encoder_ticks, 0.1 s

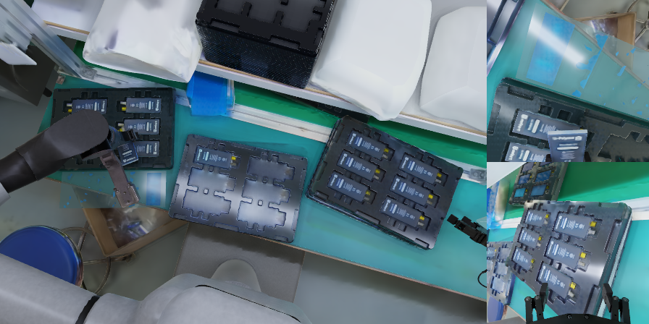R joints -5 97 -41 -75 102 20 57, 342 -469 122, 47 63 -62, 17 -75 -64, 71. L joints -84 84 111 -116 30 -11 -63, 320 385 68, 15 12 -98, -62 79 0, 42. Camera 184 22 998, 18 5 -98, 27 -96 0
1986,3151,1580,1199,3203,2273,2696,71,1092,3003,3313,734,2394,1927,1336,42

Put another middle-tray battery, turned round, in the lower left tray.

1986,3151,1580,1199,3203,2273,2696,71,1171,2966,3230,825,2306,2166,1259,30
